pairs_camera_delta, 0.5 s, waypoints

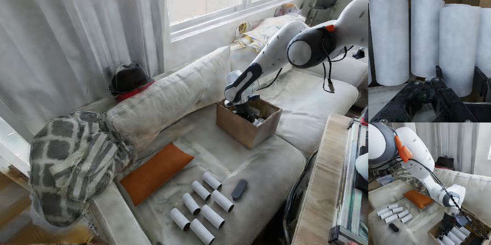R 386 25 1086, 37 86 36, 55 11 -83, 42. Camera 1071, -6 -71 -70

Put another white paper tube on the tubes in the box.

position x=+1 y=-4 z=+2 rotation rx=-0.1 ry=+1.0 rz=+1.1 grip=-39
